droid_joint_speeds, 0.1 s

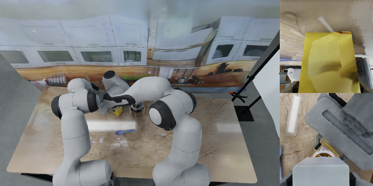R joints 0 30 39 -111 -25 132 -4, 500 140 181, 0 0 -100, 98 19 0, 53. L joints 9 49 0 -99 -47 89 21, 506 151 66, -47 -82 -34, 87 -50 0, 53. Camera -117 -39 1191, 56 0 -83, 0 -100 0

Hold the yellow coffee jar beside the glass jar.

[-0.25, -0.13, 0.17, -0.16, 0.36, 0.04, -0.18, 0.84, 0.00, 0.00, 0.01, 0.01, 0.00, -0.02, 0.00, 0.00]
